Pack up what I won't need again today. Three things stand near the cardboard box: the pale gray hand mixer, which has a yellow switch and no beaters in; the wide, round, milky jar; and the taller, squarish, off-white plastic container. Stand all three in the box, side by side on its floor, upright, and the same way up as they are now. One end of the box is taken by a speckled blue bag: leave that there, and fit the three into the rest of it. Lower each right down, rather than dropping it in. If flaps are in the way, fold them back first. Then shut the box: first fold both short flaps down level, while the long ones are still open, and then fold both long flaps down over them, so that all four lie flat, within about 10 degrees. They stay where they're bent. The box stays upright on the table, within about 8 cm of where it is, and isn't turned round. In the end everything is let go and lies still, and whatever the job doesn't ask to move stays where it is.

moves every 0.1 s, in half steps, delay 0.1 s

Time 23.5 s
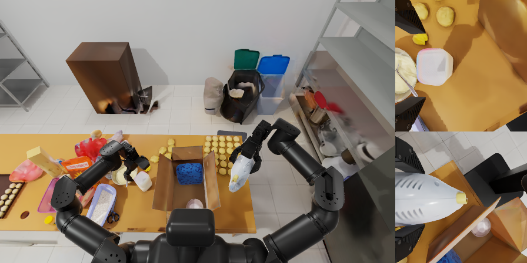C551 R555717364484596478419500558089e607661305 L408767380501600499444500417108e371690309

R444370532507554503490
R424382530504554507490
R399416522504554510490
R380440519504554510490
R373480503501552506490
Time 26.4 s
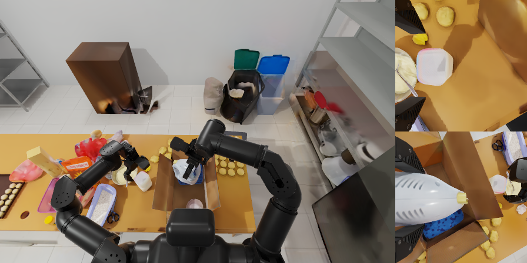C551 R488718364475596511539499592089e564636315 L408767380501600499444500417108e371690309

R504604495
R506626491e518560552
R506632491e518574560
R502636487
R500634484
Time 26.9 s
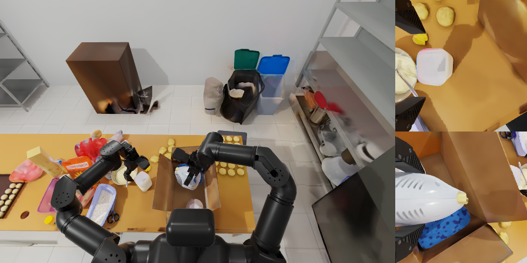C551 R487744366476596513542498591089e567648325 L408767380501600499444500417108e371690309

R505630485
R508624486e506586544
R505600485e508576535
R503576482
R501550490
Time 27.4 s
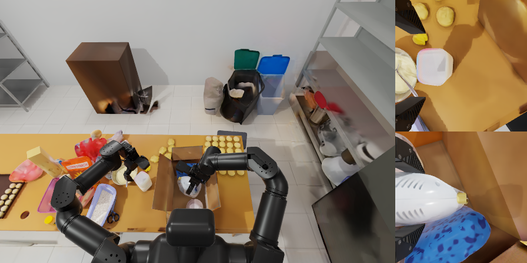C551 R488771365476596512541499591089e568664334 L408767380501600499444500417108e371690309

R512542493
R511534491
R505528490
R501518490
R501510490e502514503
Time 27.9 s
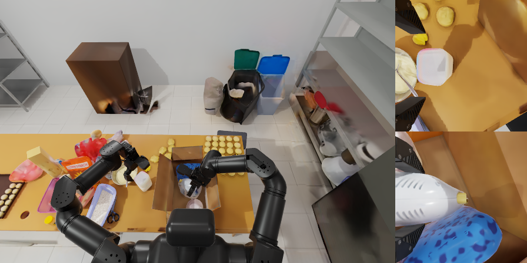C551 R489778365476596511542500591089e569669336 L408767380501600499444500417108e371690309

R502506492e504512502
R502506492
R500506493
R500506493
R500506493
R500504493
R500504493
R501504495
R501504495
R501504495499500498514
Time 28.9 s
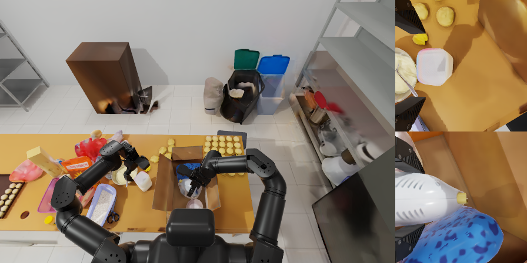C551 R489779365476596511541500591089e569671336 L408767380501600499444500417108e371690309

R501504495499500498511
R501504495500500500509
hold
hold
hold
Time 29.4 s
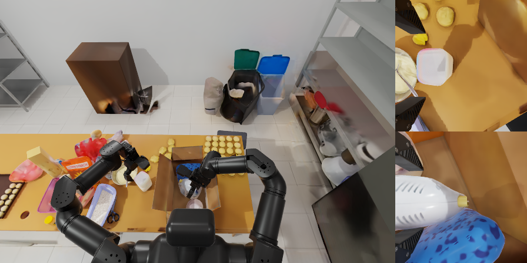C551 R489779364476596511541500591099e569671336 L408767380501600499444500417108e371690309

hold
R501484502 L500514500501502502500
R500466500 L497528499504504502500
R498436504 L498546497503506505500
R495416503 L497554495500504504500
R494404506 L499554494
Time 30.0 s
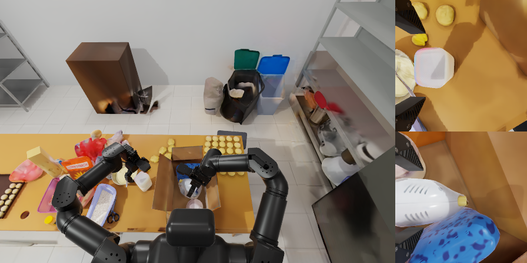C551 R490772364477597510541500591099e570667334 L408773381499600502442501419108e371692309

R493402507e506464482 L496550498
R488412496501498502500e505474485 L496542498
R480424479500496504500 L498538497e501520502
R481442453490482511493 L498522497e500516500
R484454432480470517493 L501508497
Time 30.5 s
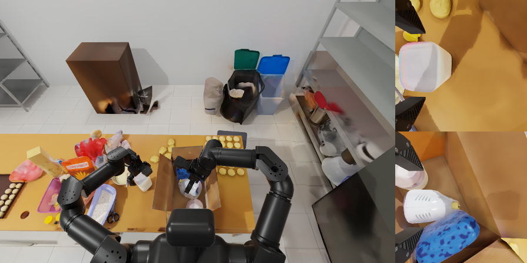C551 R487752360475596507538503593099e572659330 L408784380498600501441500419108e372695311

R485456403474462523486 L498500501500500500460
R482456379471456525489 L498502501500500500460
R487454375469454526485e549554500 L497502499500500500460
R491454381469456526490e543562504 L500500500500500500471
R499456391471458529485 L499502498500500500477
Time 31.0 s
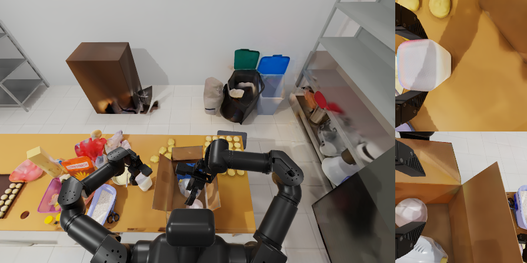C551 R484741333460587471499531595081e583666328 L408784380499600501441500419085e372696311

R507456397474456530489 L500500500500500500476
R520458410488460538479 L500500500500500500476
R526460421503466547483
R539462429507468550475e603578427
R546462434505466551483e592578420
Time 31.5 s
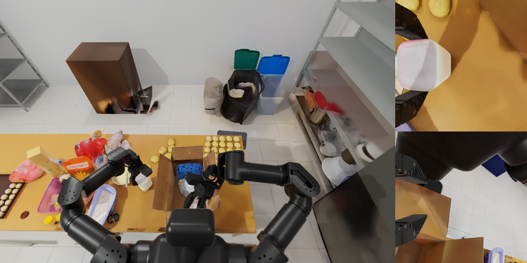C551 R488730309450567446454532583056e600680321 L408784380499600501441500419085e372696311

R552474447505468551476
R557488456504470549483
R559510466506480544478
R560526475508490540485
R567556487512518530484
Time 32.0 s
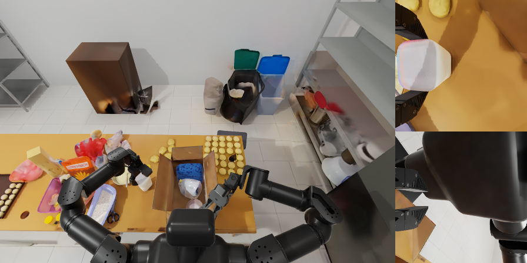C551 R501726298440548436427498568025e618694297 L408784380499600501441500419085e372696311

R573580497515544524490
R576598505514552519490
R575608511513550518494
R568604515509544515494
R561596512506538513500e498484482
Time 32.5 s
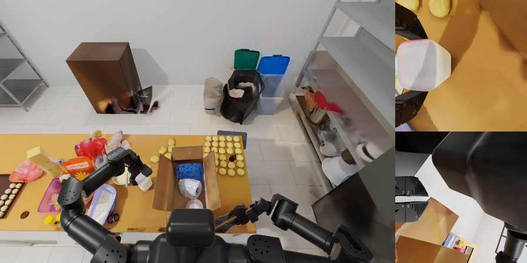C551 R517745300415542467454472584008e626691263 L408784380499600501441500419085e372696311

R545570508504526510494e500492504
R533554501500516504500
R515526502502508503500
R506510499
hold
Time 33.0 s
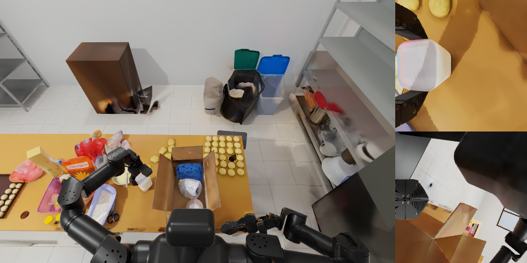C551 R527760303407536488475465590000e626690261 L408784380499600501441500419085e372696311

hold
hold
L500482500
L500466500
L504426502
L506398506
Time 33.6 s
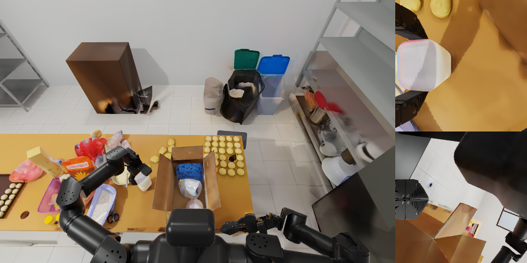C551 R527760303407535488475465590000e626690261 L407780380498600500441499419085e372694310

L516372518505500497490
L524362523507500496490
L529356529507502496490e510476513
L533358531507502496490e518474522
L538362531507500493490
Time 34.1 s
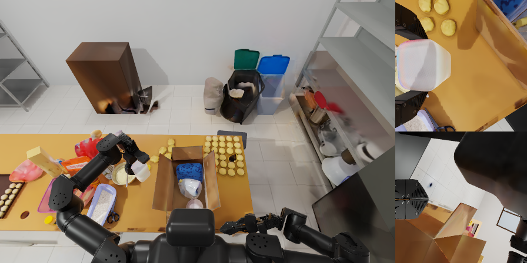C551 R527760303407536488475465590000e626690261 L412748383500600502441501419085e373687311

L535360530506500494490
L536358527506500494490
L540360523507500496490
L550366502507496496490
L562374483506494494490
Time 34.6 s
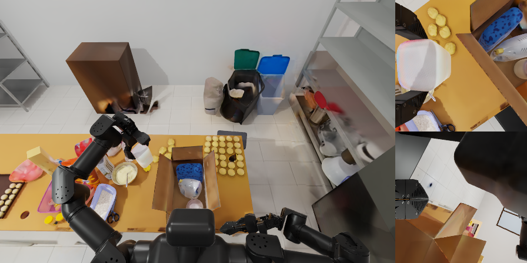C551 R527760303407536488475465590000e626690261 L422714388505600505441507419085e380675316

L571402452501486497490
L580428428496478500490
L587462405494476501490
L589484396495478503490
L590512394495476503490
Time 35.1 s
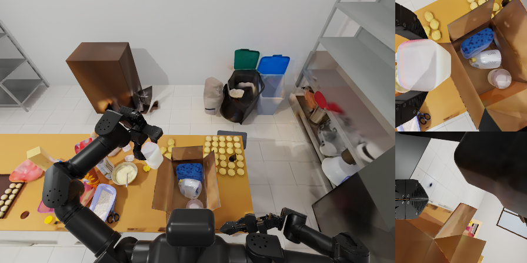C551 R527760303407536488475465590000e626690261 L442696372507600503457506410085e385659312

L589526396497474502490e521452478
L577558408497468507490e533456492
L565582423500462512490
L554594439498466513490
L545592451499472510490
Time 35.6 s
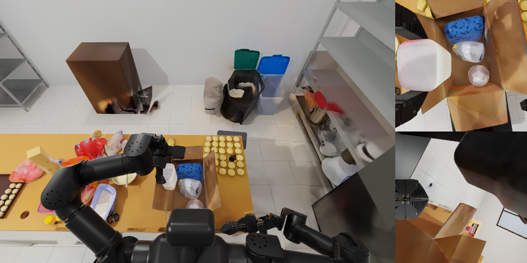C551 R527760303407536488475465590000e626690261 L462709350502600501487501401085e392651311

L532570469499480505490
L525546475498490504490
L513516494501494502490
L502500503
L499496503
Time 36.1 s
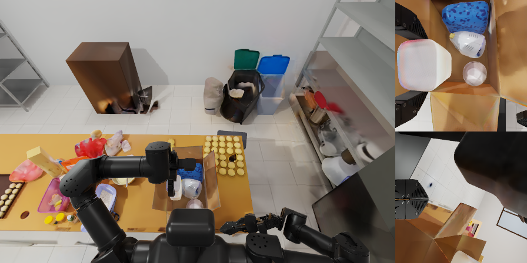C551 R527760303407536488475465590000e626690261 L468723344498600500501500400085e402652320

hold
hold
L499516503499504498490
L496532505499508498490
L495568503499506498490
L497594502500504500490e492540526
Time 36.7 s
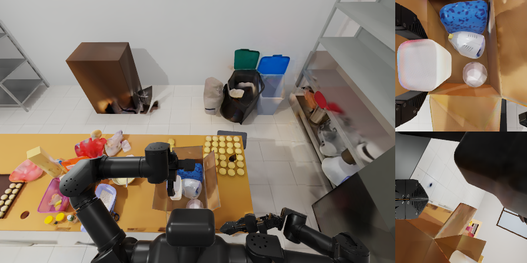C551 R527760303407536488475465590000e626690261 L468727345499600501498501400085e401654321

L499614494e498550532
L498620497
L498626492
L500624493
L499620491
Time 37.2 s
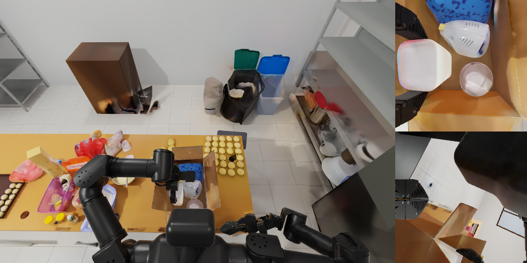C551 R527760303407536488475465590000e626690261 L468755346499600502497502400085e400668329

L499614491
L499588491e507528512
L499566494e509510506
L496546500
L498538501
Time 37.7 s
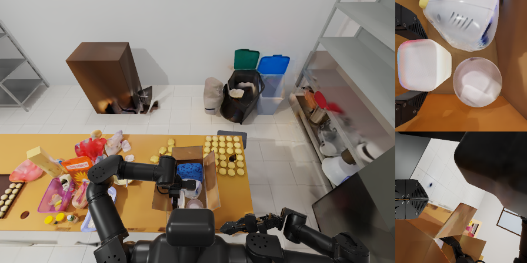C551 R527760303407536488475465590000e626690261 L468778345499600500497500400085e402678333

L502528499
L502522499e508492502
L502512499e506486499
L497502502
L496502500
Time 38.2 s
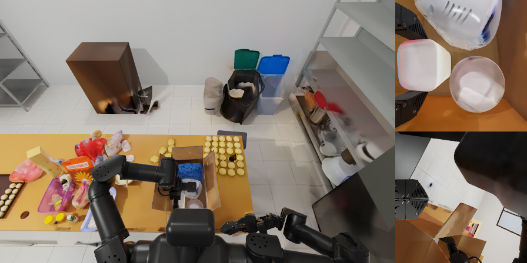C551 R527760303407536488475465590000e626690261 L469783345499600500497500400085e403679334

L496502500
L496502500
L496502500
L496502500
hold
L498502501500500500514
L498502501500500500511
L497502499500500500509
hold
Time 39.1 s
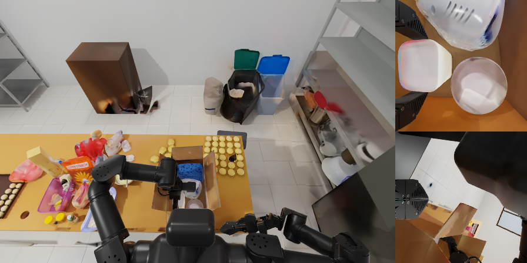C551 R527760303407536488475465590000e626690261 L468783345499600501497500400093e403679334

hold
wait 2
L503482501
L503464501
L504434502
L504416502
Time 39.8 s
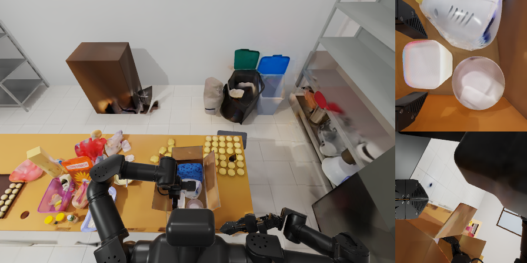C551 R527760303407536488475465590000e626690261 L468779344498600499497499400095e403676333

L505390509
L504376510e498416462
R484506500498498501500 L505378539507500496490e494422456
R467512499499496503500 L504388568510498494490
R440514497499496503500 L503406597514494492476
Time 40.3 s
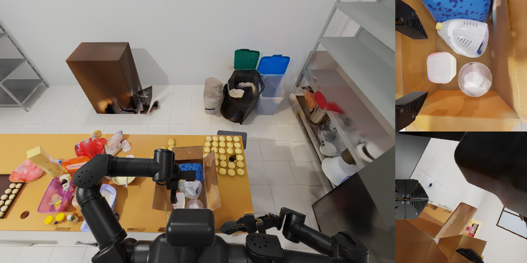C551 R525761303407535488475465590000e626692263 L469752349500600501496501400092e401660326

R420512495499496503500 L504420615514494489480
R410506492 L500428619514494489470
R410504492 L499428620513492490478
R437472489511496503500 L501430621514492489468
R461440486523496503500 L501432624516492488477e512512516
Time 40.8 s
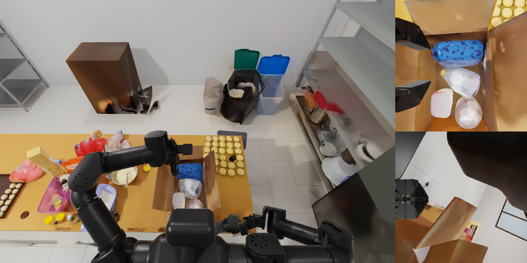C551 R508765303407535487474465590000e626699272 L470733374508599511500511401059e401655322

R483416499537498499500 L499440625512494485466e512526523
R492402502543496497500 L503448624510498482476
R497400523544494492500 L497474621504504476475
R499406540543494486500e498454466 L492496613498508473485
R497422565538494481500e499474503 L492542587494506478483
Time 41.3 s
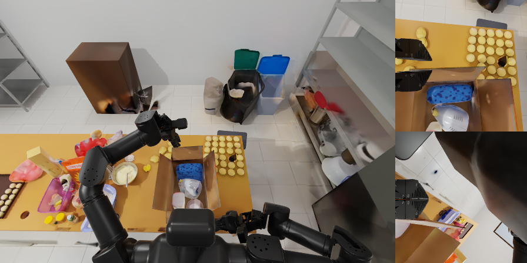C551 R503746302409540493469443576000e626691262 L471719406522595522503522402017e405660327

R497442575530492477500 L502574560496506482489e510580539
R494464590527492474500 L512580509494506490496e489566521
R495478599524490471500 L518570468491502494500
R496500596519490465500 L519524432491506496500
R493514589515490463500 L510494409485508498500
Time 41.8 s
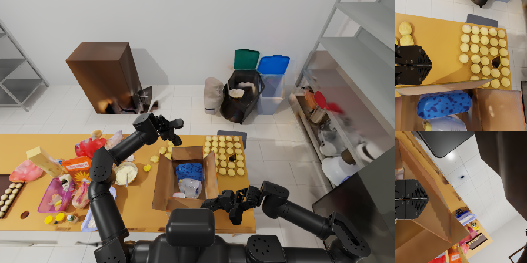C551 R503736324422563499448437557000e625692276 L471734413536592515501515401000e404675333

R491530569509490462500 L506488403482510497500
R491540557505492459500 L508502401481512495500
R489544540502494461500 L504528406475514494500e469530491
R491546527499496463500e443536591 L505544412471514494500e477544500
R492538514497496472500e452532567 L505566431469514491500
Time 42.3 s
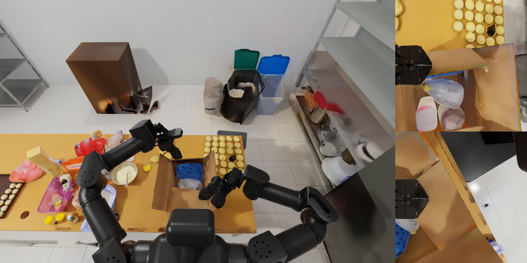C551 R502746339451587498424458550000e616700303 L473737389540591493491497400000e396676329

R490528506496498482500 L503576447469514491500
R496514505498500489500 L497568469474510492500
L498554482481508495500
R504486502 L500526496492504498500
R508474502 L500510500
